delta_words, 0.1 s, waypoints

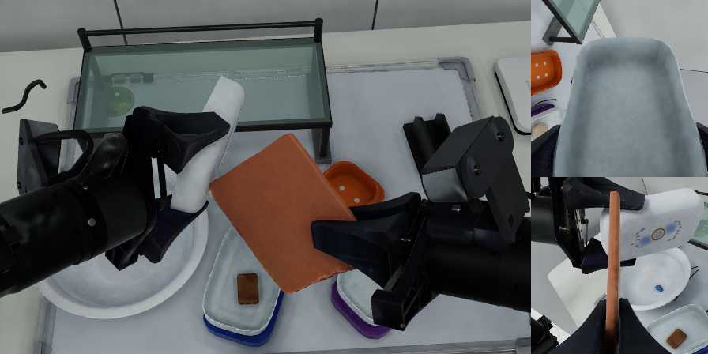R 45 408 204, -84 40 37, 52 38 77, 5. L -61 435 278, 65 40 64, 26 -92 31, 77. Camera 729, -1 85 52, 100 1 0

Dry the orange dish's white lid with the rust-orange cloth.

R right 4 down 2 cw 1 close 5 L right 0 tipaway 0 close 11
